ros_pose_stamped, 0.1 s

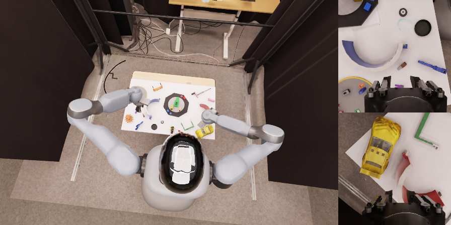R 408 -250 111, 27 -21 -94, 63 78 0, 30. L 419 292 127, 0 0 -100, -97 22 0, 43. Camera -1 42 1400, 31 2 -95, 10 -99 1
right_pose: {position: {x: 0.4077, y: -0.2500, z: 0.1113}, orientation: {x: 0.327, y: 0.929, z: -0.057, w: 0.163}}
right_gripper: {position: 0.0302}
left_pose: {position: {x: 0.4190, y: 0.2918, z: 0.1269}, orientation: {x: -0.623, y: 0.782, z: 0.001, w: 0.002}}
left_gripper: {position: 0.0427}

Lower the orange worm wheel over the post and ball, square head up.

right_pose: {position: {x: 0.4076, y: -0.2500, z: 0.1113}, orientation: {x: 0.327, y: 0.929, z: -0.057, w: 0.163}}
right_gripper: {position: 0.0305}
left_pose: {position: {x: 0.4076, y: 0.3154, z: 0.1277}, orientation: {x: -0.633, y: 0.774, z: 0.001, w: 0.001}}
left_gripper: {position: 0.0444}
